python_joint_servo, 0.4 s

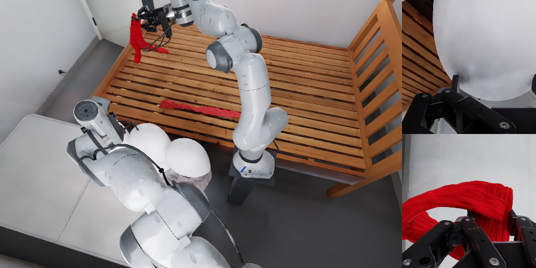R joints -43 31 -2 -79 86 118 -15, 719 -725 642, 92 33 -23, 21 8 97, 39. L joints -32 36 -3 -81 0 147 5, 693 -180 478, 40 -31 -87, 61 79 0, 87. Camera 117 213 1290, 13 -50 -86, -97 -26 0
right.servo_j([-0.748, 0.544, -0.029, -1.381, 1.505, 2.065, -0.264])
right.gripper.move(0.039)
left.servo_j([-0.565, 0.624, -0.053, -1.410, -0.008, 2.557, 0.087])
left.gripper.move(0.087)

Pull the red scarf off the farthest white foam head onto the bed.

right.servo_j([-0.666, 0.616, -0.045, -1.234, 1.595, 2.450, -0.157])
right.gripper.move(0.000)
left.servo_j([-0.565, 0.628, -0.051, -1.411, -0.006, 2.556, 0.087])
